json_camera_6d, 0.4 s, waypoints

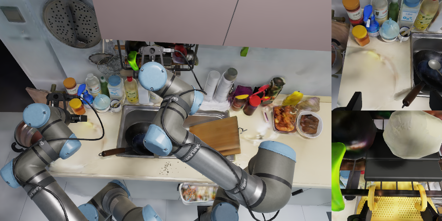R -47 -147 900, -2 -20 98, 100 -1 2, 67. L -405 37 998, -2 6 100, 100 -1 2, 88. Camera 1314, 4 -52 -85
{"right": {"position": [-0.047, -0.147, 0.900], "rotation": [-0.005, -0.979, -0.204, 1.000, -0.010, 0.023], "gripper": 0.067}, "left": {"position": [-0.405, 0.037, 0.998], "rotation": [-0.011, -0.998, 0.059, 1.000, -0.009, 0.024], "gripper": 0.088}}

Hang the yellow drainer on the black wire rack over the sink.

{"right": {"position": [-0.048, -0.147, 0.909], "rotation": [-0.006, -0.963, -0.270, 1.000, -0.011, 0.017], "gripper": 0.028}, "left": {"position": [-0.405, 0.037, 0.998], "rotation": [-0.011, -0.998, 0.059, 1.000, -0.009, 0.023], "gripper": 0.088}}
